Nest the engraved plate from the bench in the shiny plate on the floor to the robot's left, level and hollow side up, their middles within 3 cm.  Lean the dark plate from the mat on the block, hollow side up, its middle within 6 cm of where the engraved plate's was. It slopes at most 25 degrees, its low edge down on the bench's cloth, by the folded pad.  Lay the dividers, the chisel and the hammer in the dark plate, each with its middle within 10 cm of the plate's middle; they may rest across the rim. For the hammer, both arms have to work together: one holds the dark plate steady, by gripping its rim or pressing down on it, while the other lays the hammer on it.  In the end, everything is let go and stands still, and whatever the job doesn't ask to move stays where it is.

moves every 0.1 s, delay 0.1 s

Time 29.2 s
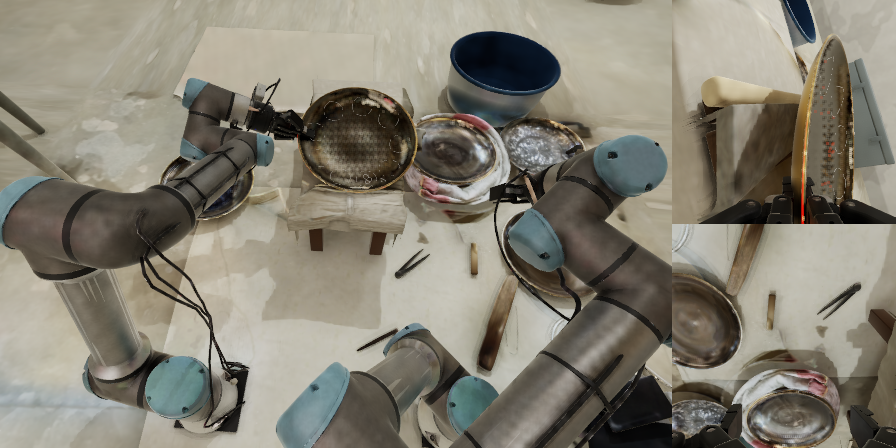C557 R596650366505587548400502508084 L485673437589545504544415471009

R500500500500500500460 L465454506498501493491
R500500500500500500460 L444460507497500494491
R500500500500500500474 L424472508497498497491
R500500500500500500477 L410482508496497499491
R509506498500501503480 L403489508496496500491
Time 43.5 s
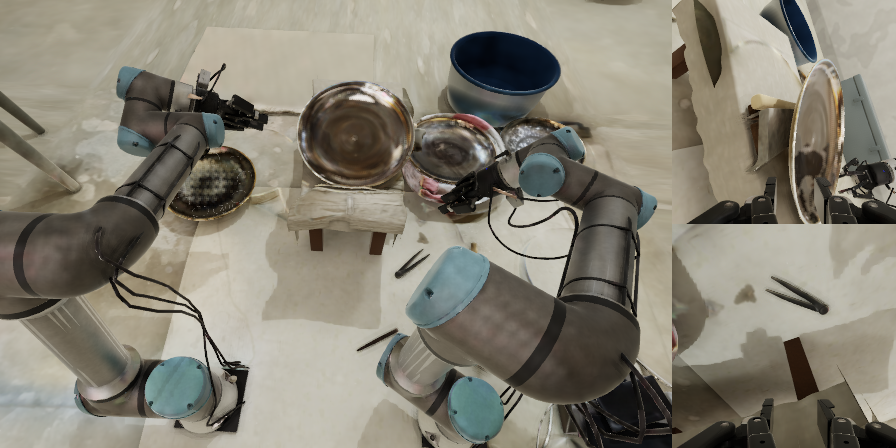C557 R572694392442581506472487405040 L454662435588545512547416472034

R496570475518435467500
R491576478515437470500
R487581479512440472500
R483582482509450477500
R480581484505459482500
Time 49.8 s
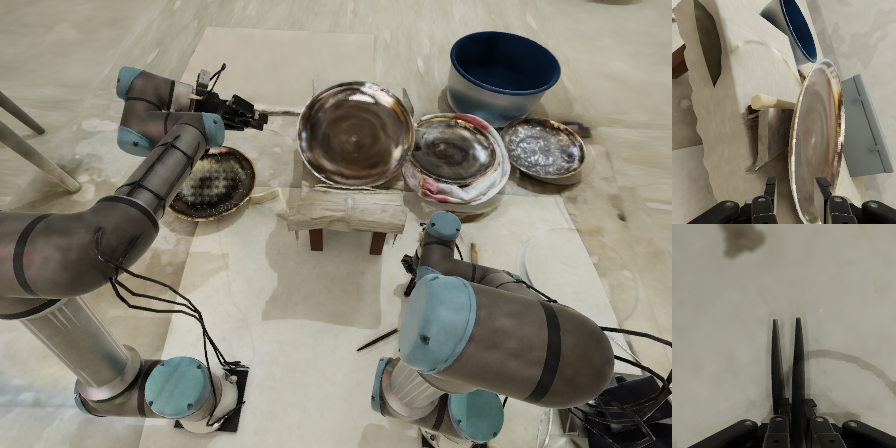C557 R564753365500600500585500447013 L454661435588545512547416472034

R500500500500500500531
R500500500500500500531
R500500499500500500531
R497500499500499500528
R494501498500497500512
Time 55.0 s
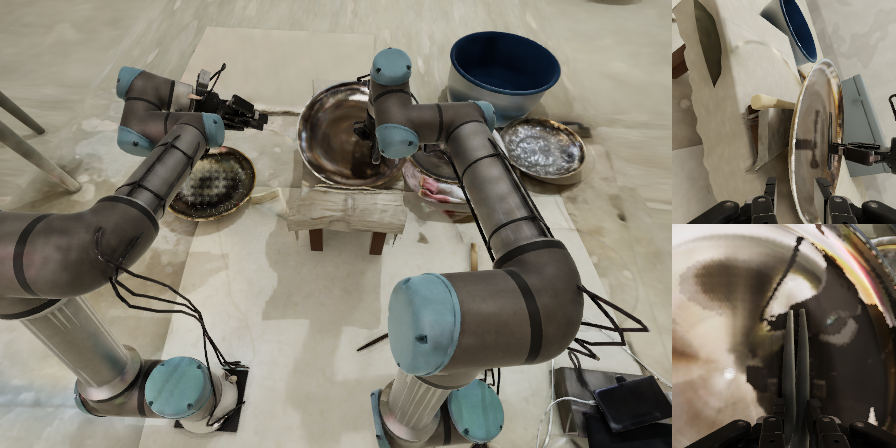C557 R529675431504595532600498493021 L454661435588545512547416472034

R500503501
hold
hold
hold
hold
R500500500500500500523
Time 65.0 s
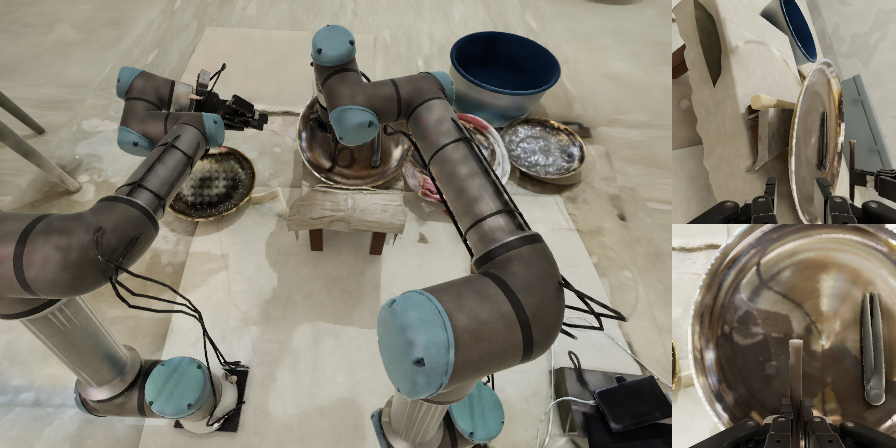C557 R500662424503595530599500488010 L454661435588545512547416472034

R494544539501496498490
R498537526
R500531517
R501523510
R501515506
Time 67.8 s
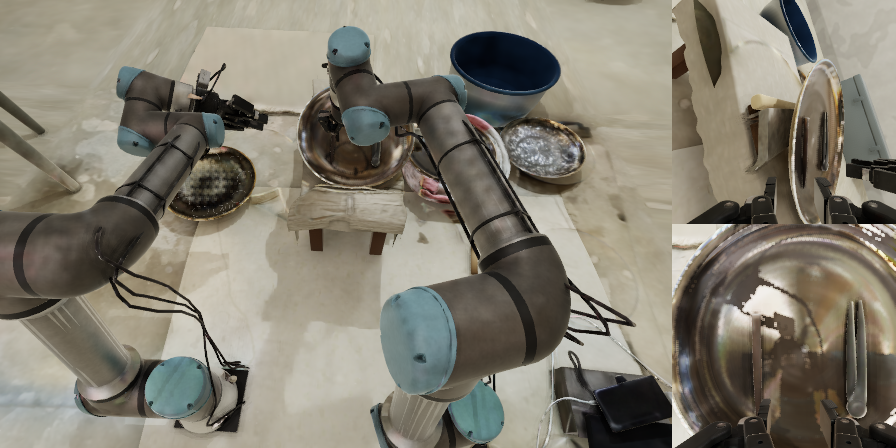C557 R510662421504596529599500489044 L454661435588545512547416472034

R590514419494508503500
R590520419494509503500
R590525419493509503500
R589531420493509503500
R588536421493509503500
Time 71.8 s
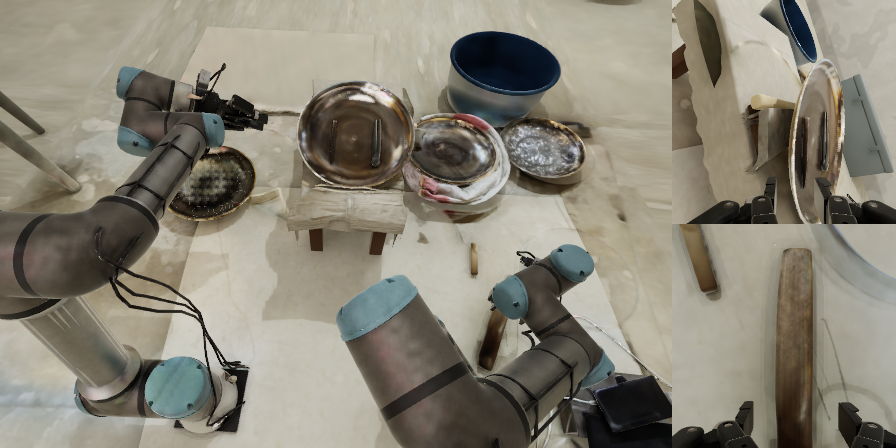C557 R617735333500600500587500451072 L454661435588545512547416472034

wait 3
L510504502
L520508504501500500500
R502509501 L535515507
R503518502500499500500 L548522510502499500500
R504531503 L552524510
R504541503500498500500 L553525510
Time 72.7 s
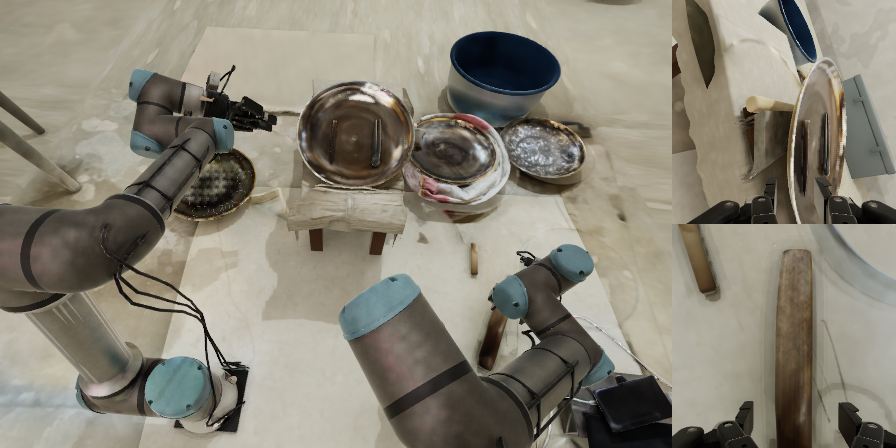C557 R618736333500600500588500452072 L461664437588545512547417471034

R503543503 L549524508
R502542502 L545523507
R500536501 L540521506
R500531500 L537519505
R499521500 L527514504
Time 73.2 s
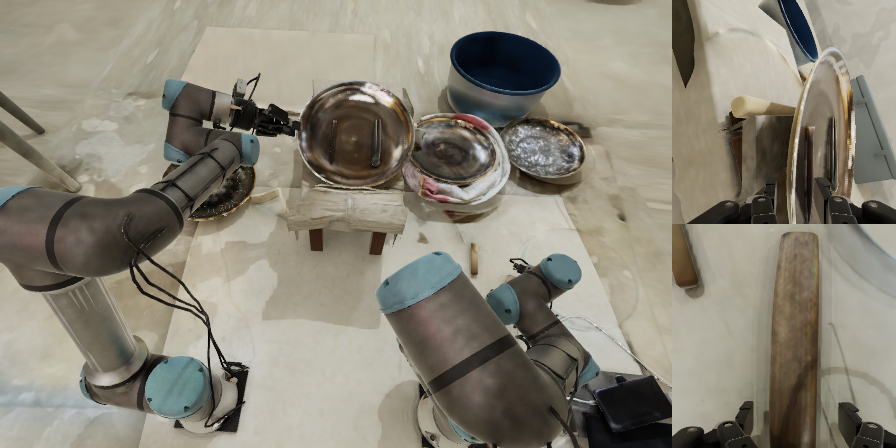C557 R619748334500600500588500453072 L475671439588545513547417470034

R499514500 L518510502
R499508500 L510506501
R499504500 L505504501
R499502499 L502503500
L501502500
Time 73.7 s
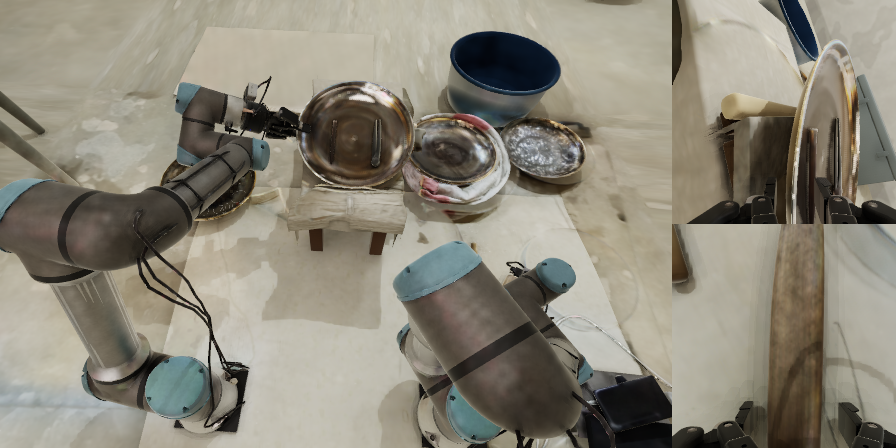C557 R619752334500600500588500453072 L481673440588545514547417470034

hold
hold
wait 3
R500500501500500500460 L500500500500500499466
R500500501500499500460 L500500500500500499466
R500500501500500500460 L500500500500500499466
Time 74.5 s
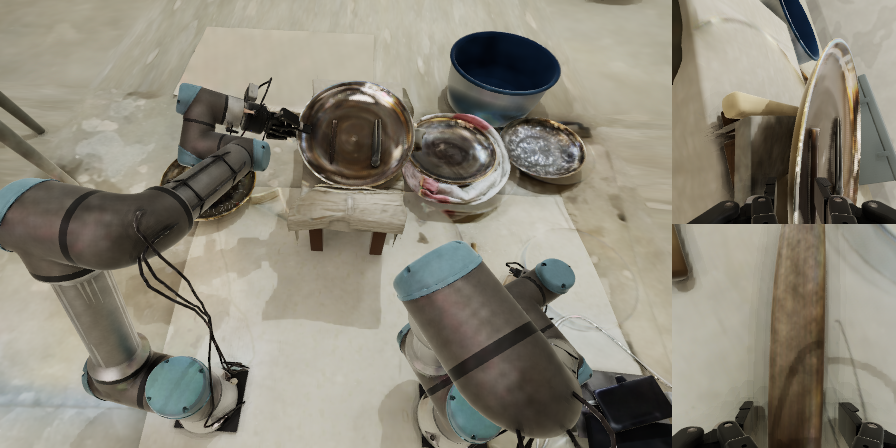C557 R618752334500600500588500453072 L481674440588545513547417470034

hold
R500500500500500500460 L499500500500500500477
R501500500500500500460 L500499500500501500492
R501500500500500500460 L500499500500501500492
R501500500500500500460 L500499500500501500492
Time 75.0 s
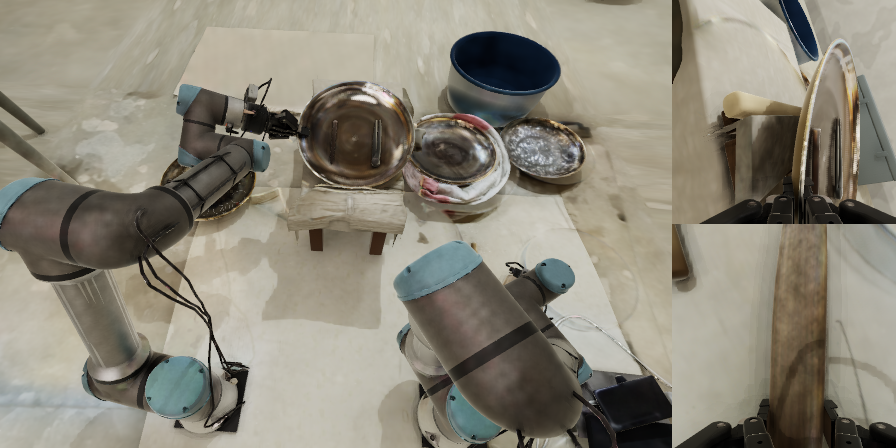C557 R618752334500600500588500453044 L481674440589544513546416470008

R501500500500500500460
hold
L500500500
R500500500
hold
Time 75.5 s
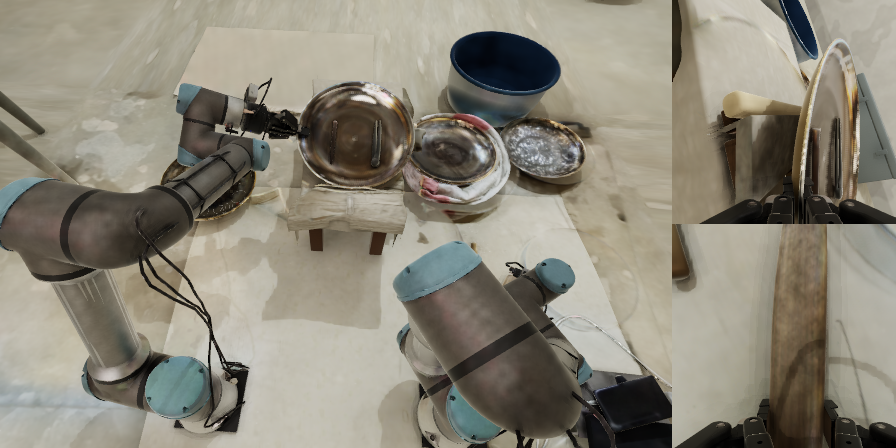C557 R618752334500600500588500453044 L481674440589544512546416470008

hold
hold
R500501500
hold
hold
R500489500
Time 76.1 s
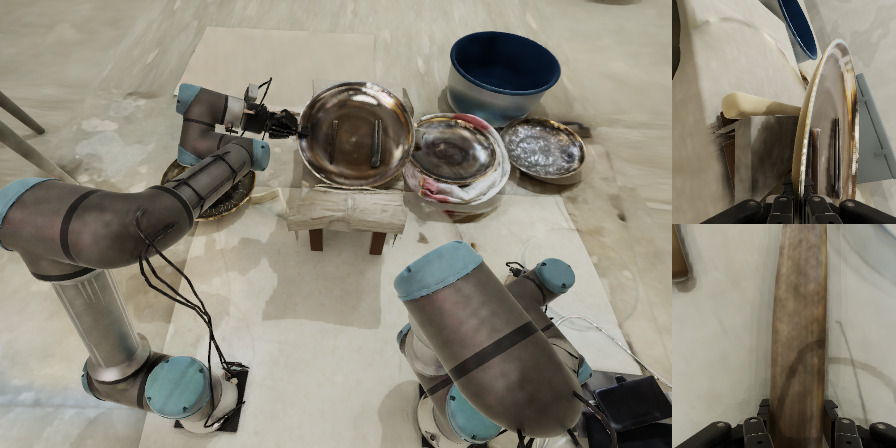C557 R618752334500600500588500453044 L481674440589544513546416470008

R499478500
R495456504
R491437508501499500490
R478425519502497500490
R466418530504495499490
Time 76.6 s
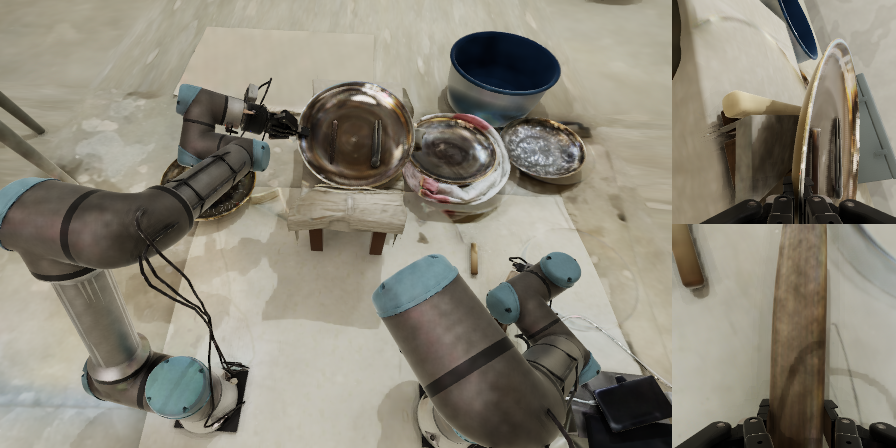C557 R618744335500600500589500453044 L481674440589544513546416470008

R454416539505494499490
R446417546506493499490
R442418549506493499490
R439418551506492499490
R438419552506492499490
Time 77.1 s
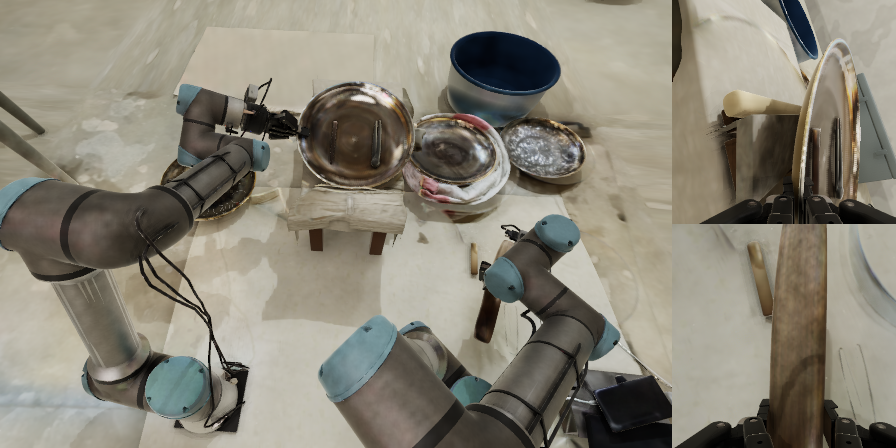C557 R605719347501600505591501459044 L481674440589544513546416470008

R437419553506492499490
R436421554506492499490
R435423555506492499490
R433427557507492499490
R431430558507492499490
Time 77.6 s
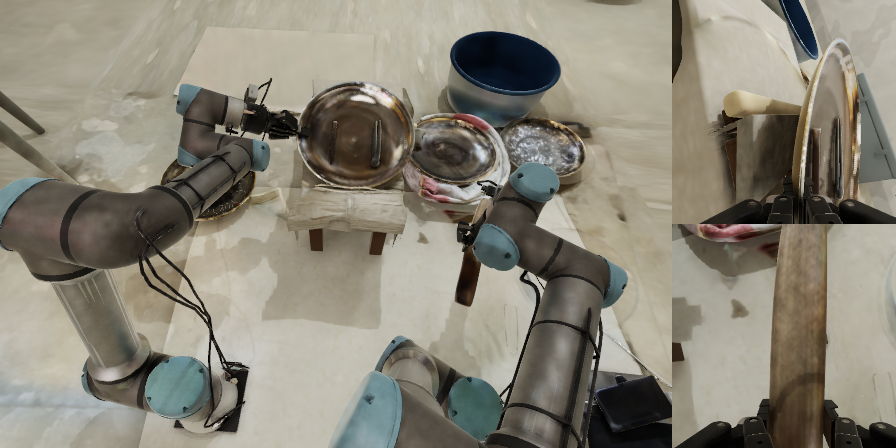C557 R587696363502599511594502467044 L481674440589544513546416470008

R429434560507492498490
R428437561506492498490
R426441563506492498490
R424445564506492498490
R422449566506492498490
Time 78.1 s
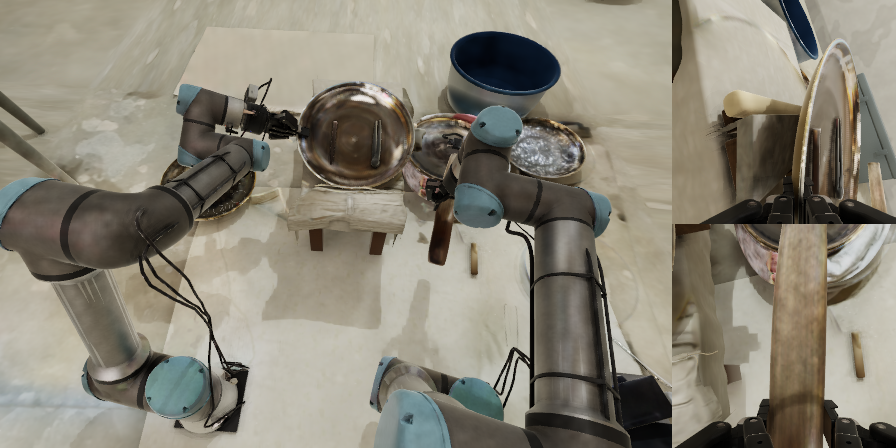C557 R566676381502598518597502475044 L481674440589544513546416470008

R421453567506492498490
R420458569507492498490
R419462570507492498490
R418466571507492498490
R417469572506492498490
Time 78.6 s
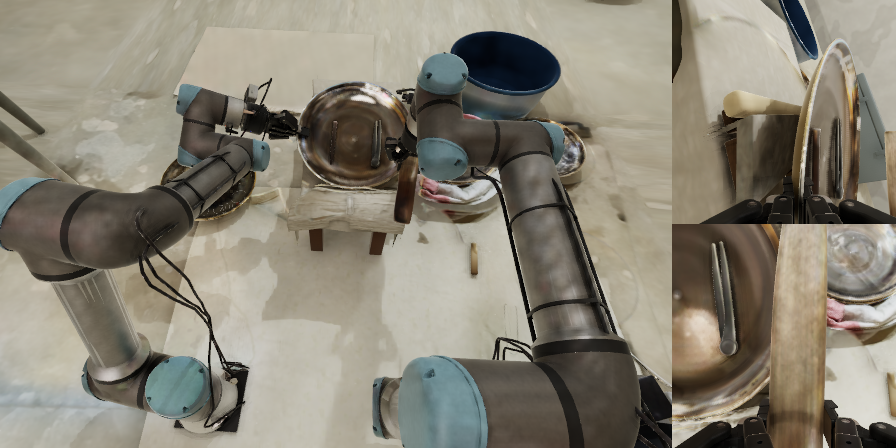C557 R543663402503597524599501483044 L481674440589544513546416470008

R418477572506492498490
R420484572506493498490
R435505564505494498490
R449523557504495498490
R468533543503497499490
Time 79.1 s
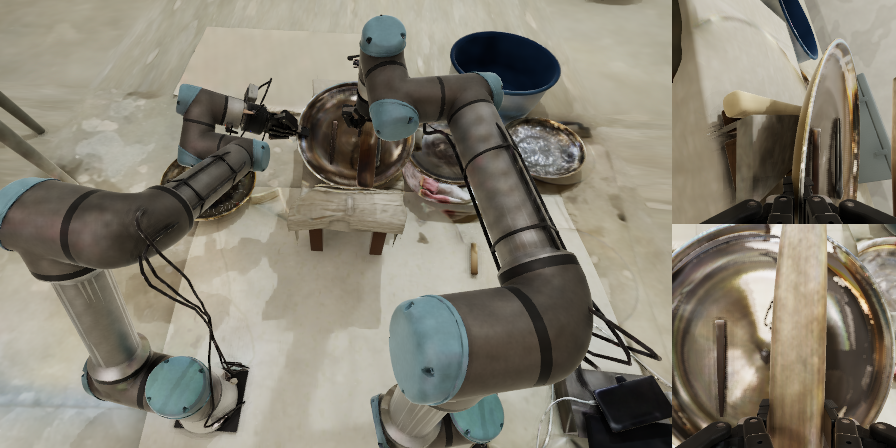C557 R520657423503595530600500491044 L481674440589544513546416470008

R481537531
R491533521
R496529514
R499520508
R500513505
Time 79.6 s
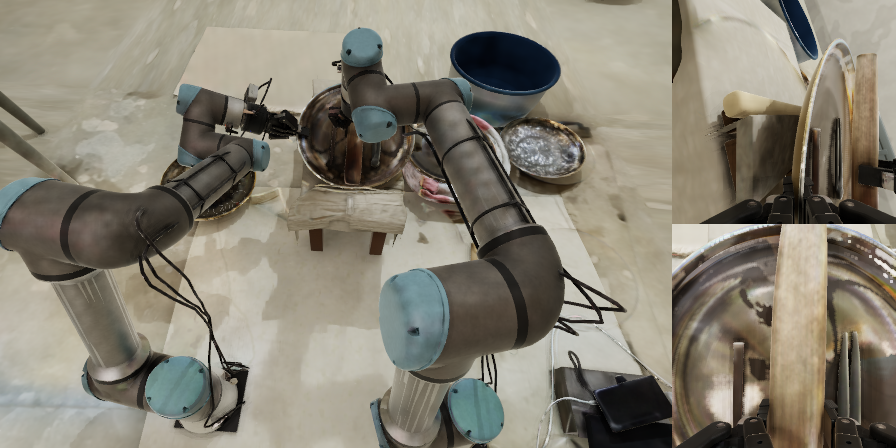C557 R513667433503595533600500493044 L481674440589544513546416470008

R500507502
R500503501
hold
hold
hold
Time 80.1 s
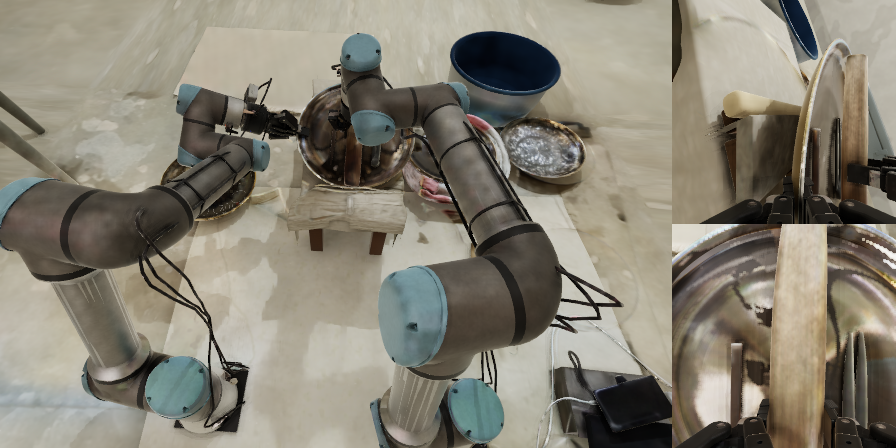C557 R513669434503594533600500493044 L481674440589544513546416470008

R501500500500500500526
R501500500500500500526
R501497499500500500526
R500495498500500500526
R500484495500500500526
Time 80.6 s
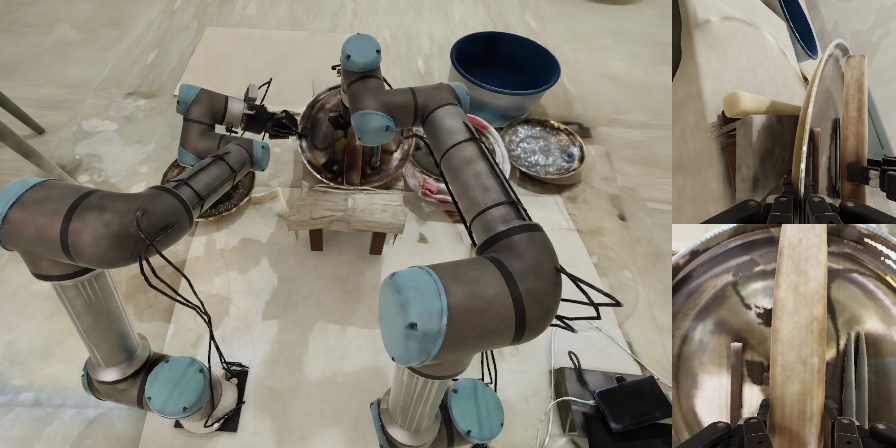C557 R513669434503595533600500493051 L481674440589544513546416470008

R500474491500500500512
R507457483
R514444477
R539447471
R562453468
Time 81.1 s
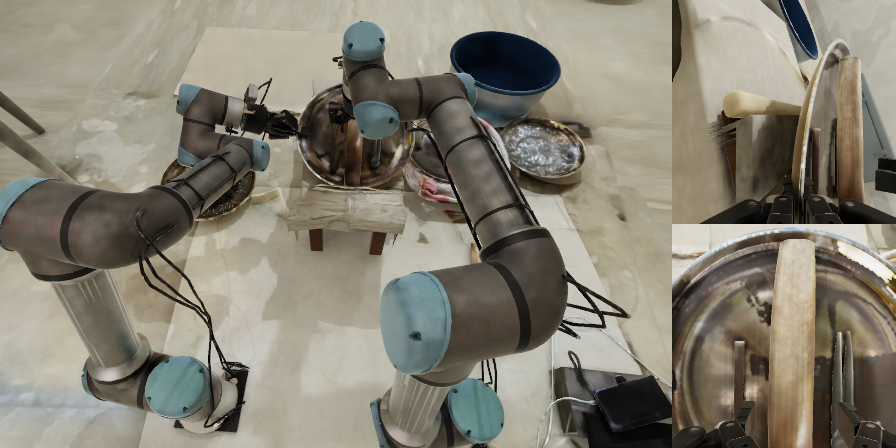C557 R515661430503595532600499493070 L481674440589544513546416470008

R580465468
R590476468
R582484473
R570489477
R548493484
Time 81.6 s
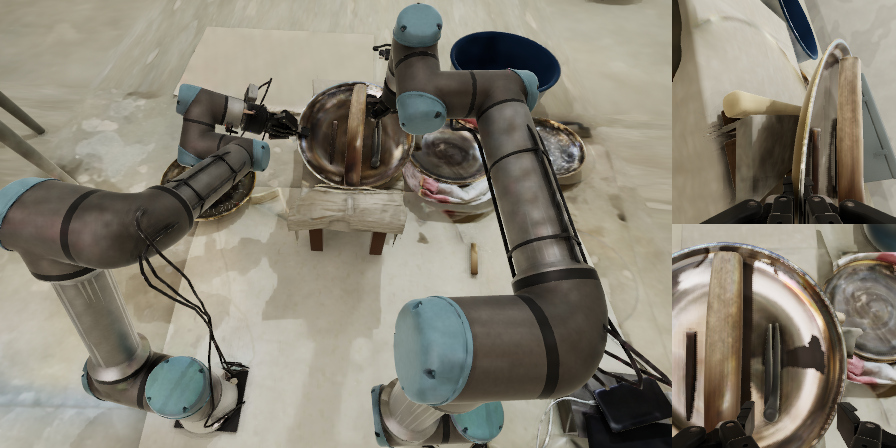C557 R537651422503594533600499493070 L481674440589544513546416470008

R530496489
R516498494
R508499496
R503499498
R501499498
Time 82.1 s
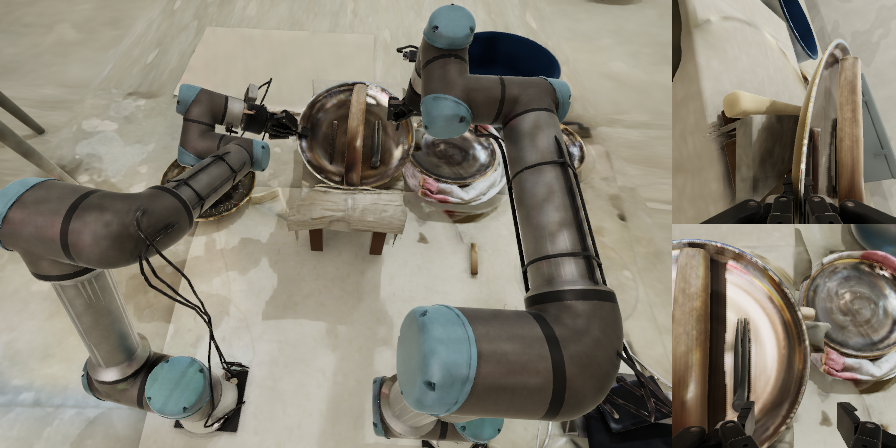C557 R547649419503594533600499493070 L481674440589544513546416470008

hold
hold
hold
hold
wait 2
L500500500500500500529
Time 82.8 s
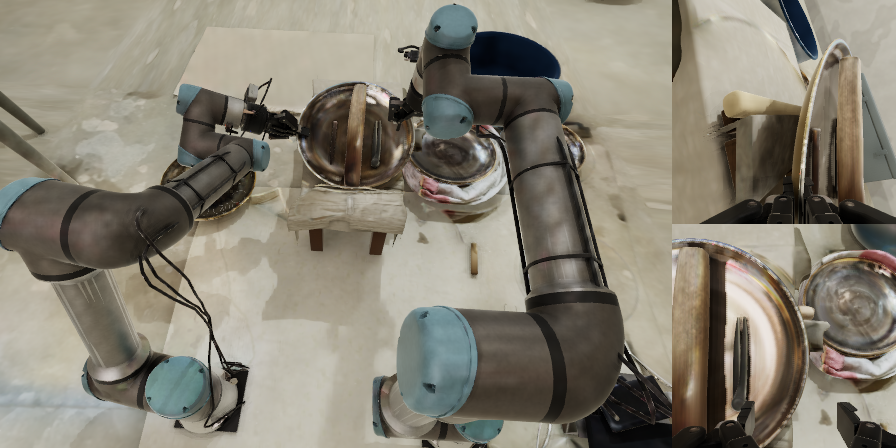C557 R547649418503595533600500493070 L481674440589544513546416470008

L500499500500500500528
L498499500500500500528
L496498500500500500529
L490495499500500500520
L484491498500500500505
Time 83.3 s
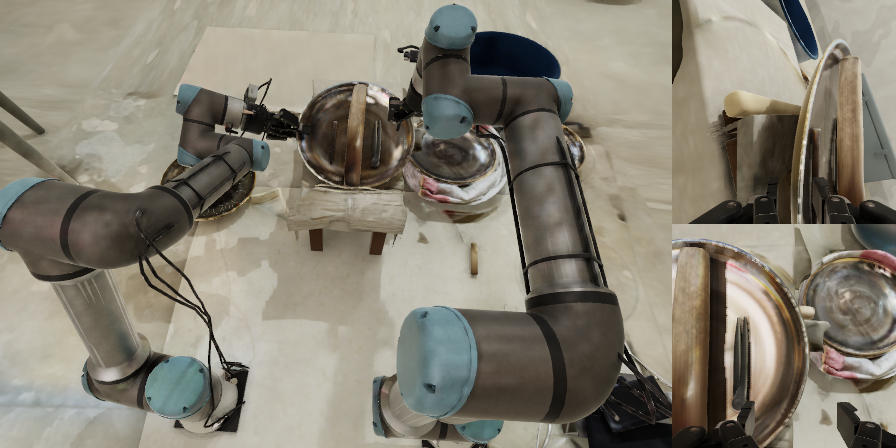C557 R547649418503595533600500493070 L480674440589544513546416470034

L470484495
L458477494
L446472492
L439468491
L443470491
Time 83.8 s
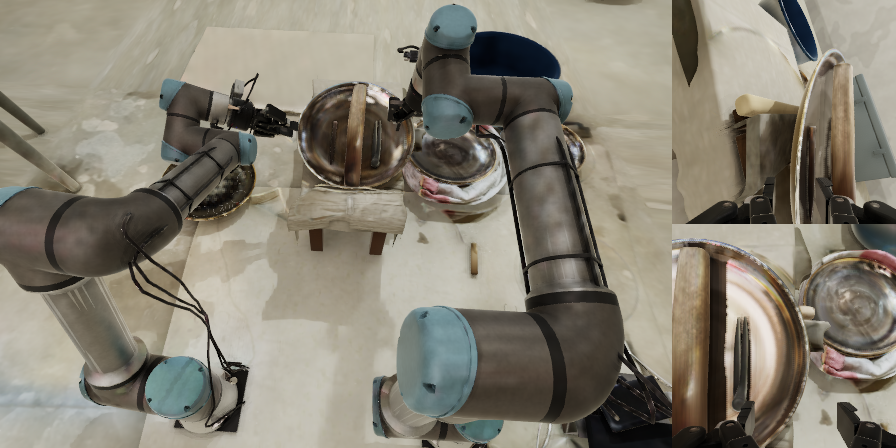C557 R547649418503595533600500493070 L471670439589545512546416470036

L450473492
L465481494
L478488496
L488493498
L494496499
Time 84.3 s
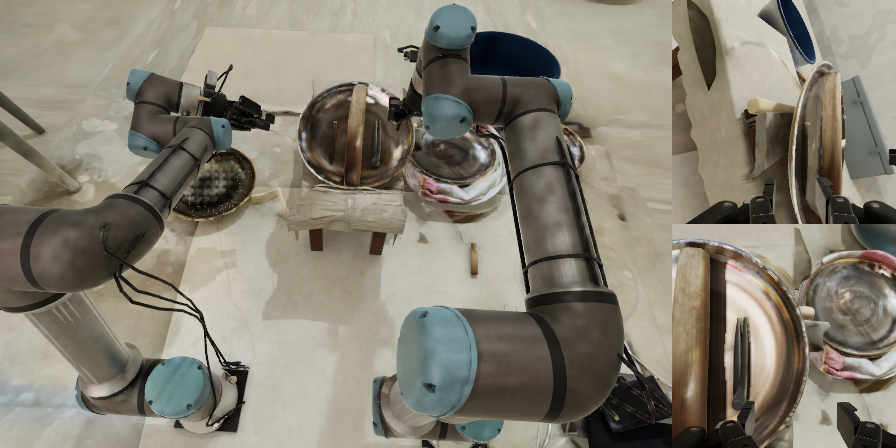C557 R547649418503595533600500493070 L457663437589544512546416470036

L497498499
hold
hold
L502501500
L503501501
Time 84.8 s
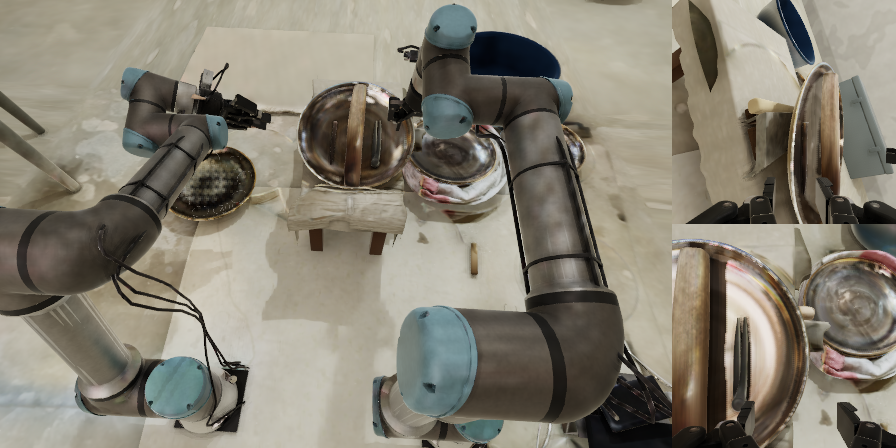C557 R547649418503595533600500493070 L456662436589544513546416470036

L502501501
L502501500
L501502500
L500502500
L500502500
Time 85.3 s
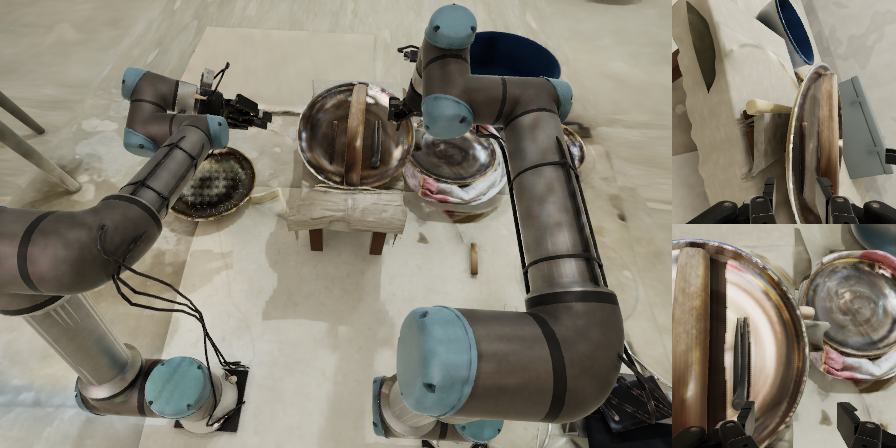C557 R547649418503595533600500493070 L456661437589544513546416470036

hold
hold
hold
hold
hold
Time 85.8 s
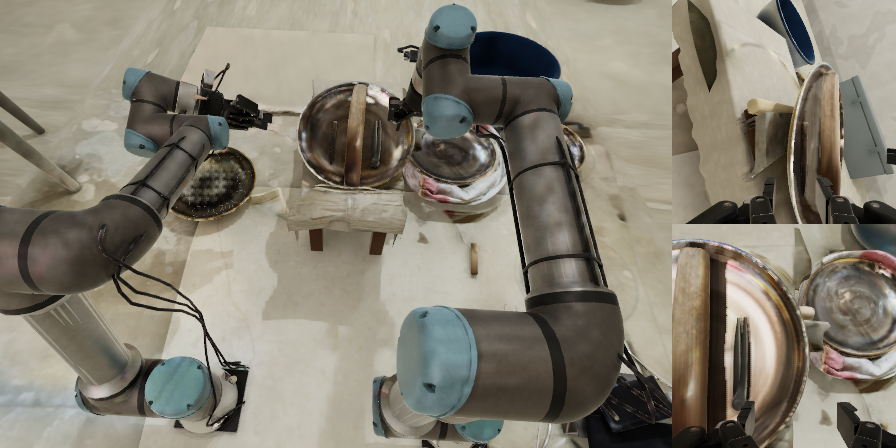C557 R547649418503595533600500493070 L456662437589544513546416470036

hold
hold
hold
hold
hold
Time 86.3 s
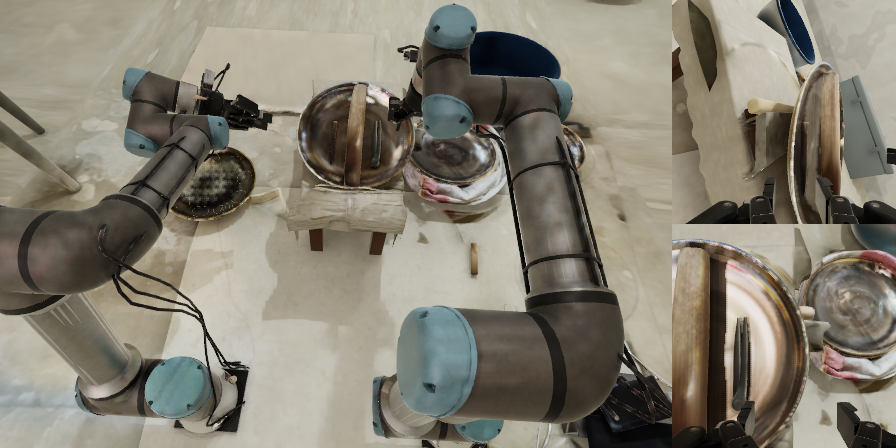C557 R547649418503595533600500493070 L456662437589544512546416470036

hold
hold
hold
hold
hold
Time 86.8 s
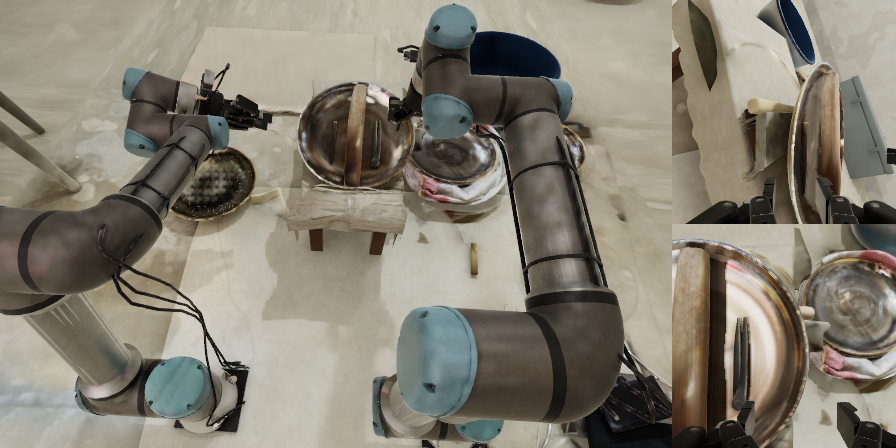C557 R547649418503595533600500493070 L456662437589544513546416470036

done
